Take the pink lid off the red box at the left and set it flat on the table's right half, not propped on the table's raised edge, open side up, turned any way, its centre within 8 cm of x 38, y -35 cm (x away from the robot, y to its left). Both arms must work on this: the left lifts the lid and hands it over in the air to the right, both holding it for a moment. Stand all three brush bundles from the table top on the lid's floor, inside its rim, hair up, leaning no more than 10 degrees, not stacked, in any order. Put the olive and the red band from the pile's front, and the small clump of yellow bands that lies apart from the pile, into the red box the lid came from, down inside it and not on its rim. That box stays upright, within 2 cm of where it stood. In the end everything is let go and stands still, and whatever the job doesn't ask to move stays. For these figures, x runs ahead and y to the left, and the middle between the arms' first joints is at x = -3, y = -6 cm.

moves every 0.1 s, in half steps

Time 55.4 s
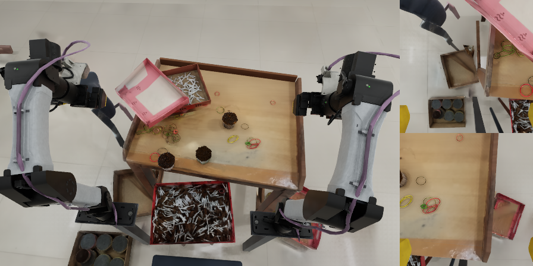C558 R589647359504587549600501491095 L412649370503590544600501493094

L504512528502504499460
L507522556504508499460
L512540601508518498460
L516552632512528499479
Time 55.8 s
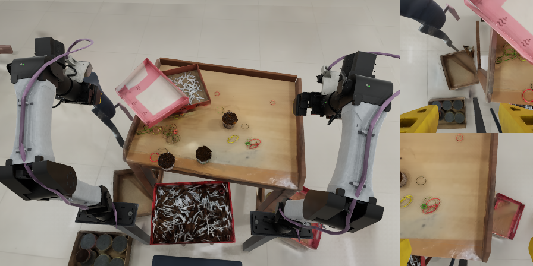C558 R589647359504587549600501491095 L411652375503590542600500492047

L524556653518540497487
L529552662524546495500
L530544664530550496500
L533536667534552495500
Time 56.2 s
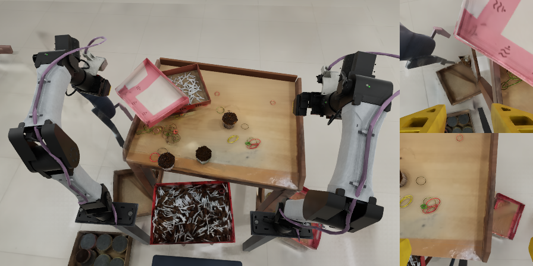C558 R589647359504587549600501491095 L413667399514590542596498472035

L534524667536550494500
L534518667536548494500
L534512644530540496500
L532510622526534495500
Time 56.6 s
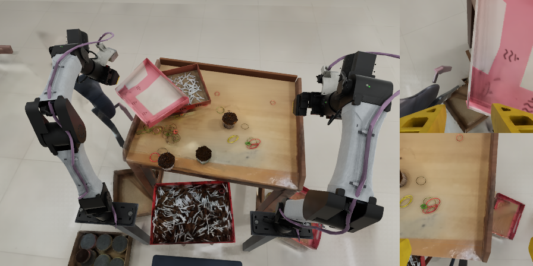C558 R589647359504587549600501491095 L415674420523585547590500456035

L527498575520524497500
L523488544515518496500
L520482519512512497500
L518482518512510497500
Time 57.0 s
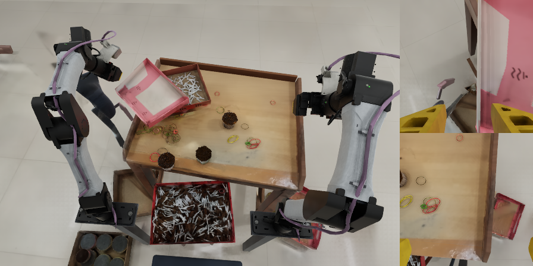C558 R589647359504587549600501491095 L416676428527583549587502450035

L517486516510508497500
L517486516510508497500
L514488513507506496500
L509492510505504496500
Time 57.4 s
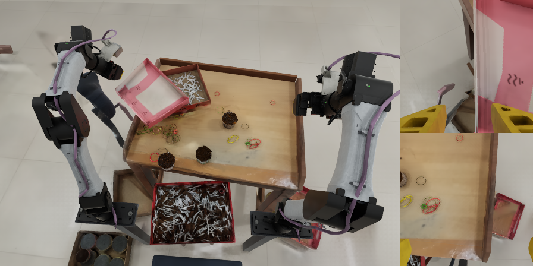C558 R589647359504587549600501491095 L418674429529581551585502448035

L504498505
L499504502
L498506501
L498504501
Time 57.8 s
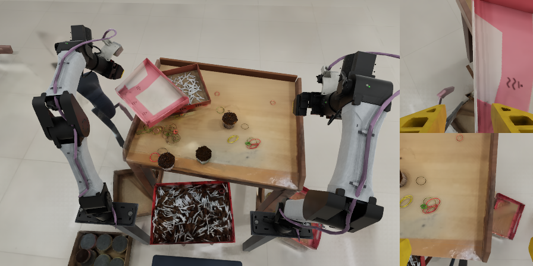C558 R589647359504587549600501491095 L419674430530580551585502447035

hold
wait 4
L509520504495500505500
L519542509492500508500
L525564516487500512500
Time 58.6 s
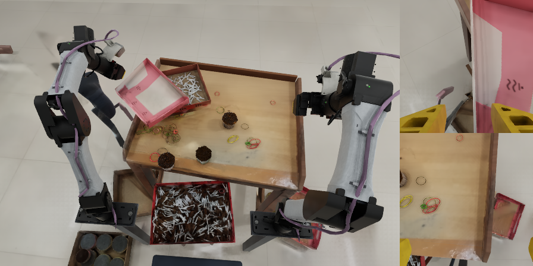C558 R589647359504587549600501491095 L421676430530582549584502446035

L526578520483498515500
L517578522487496514500
L508570523493494510500
L499544517498494507500
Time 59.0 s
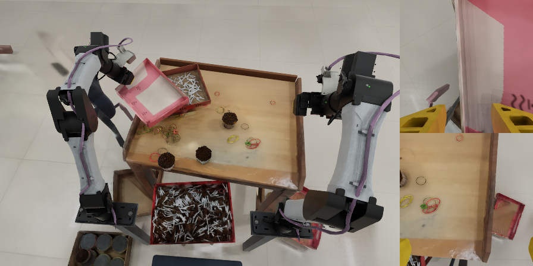C558 R589647359504587549600501491095 L425687433527586543583502444035

L494528510501494504500
L494520502499494504500
L495520497497494503500
L496516495497494503500
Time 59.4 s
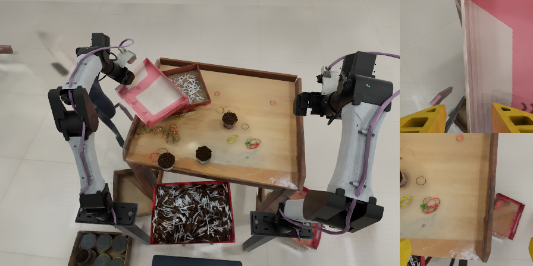C558 R589647359504587549600501491095 L425689435526585545583504444035

L496516495497494503500
L496516493495494504500
L498514492494496502500
L498510492494496502500
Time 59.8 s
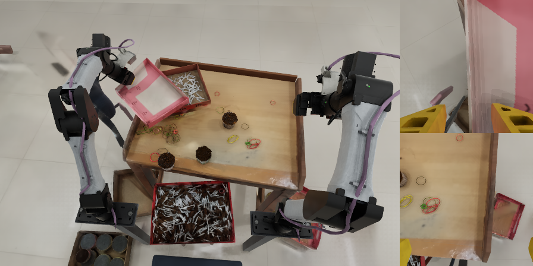C558 R589647359504587549600501491095 L424690436525586545584505446035

L500510492
L500508494
L500506494
hold
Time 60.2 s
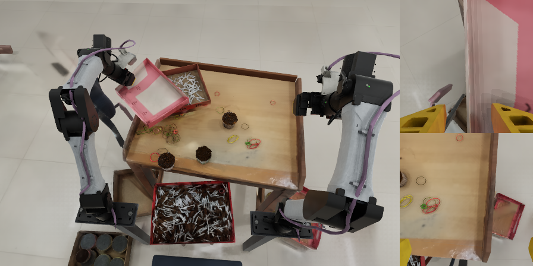C558 R589647359504587549600501491095 L424691435524586545584504446035

hold
hold
hold
hold
hold
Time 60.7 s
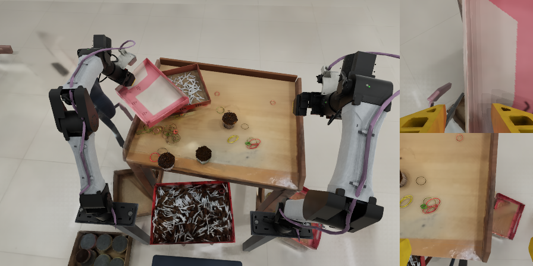C558 R589647359504587549600501491095 L425691435524587544584504446035

hold
hold
R500500500500500500460 L501498502502500499465
R500500500500500500460 L501498502502500499465
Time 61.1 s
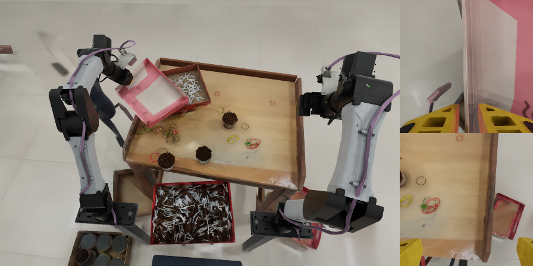C558 R589647359504587549600501491065 L425691434524587544584504447008

R500500500500500500460 L501498502502500499486
R500500500500500500479
R500500500500500500488
hold
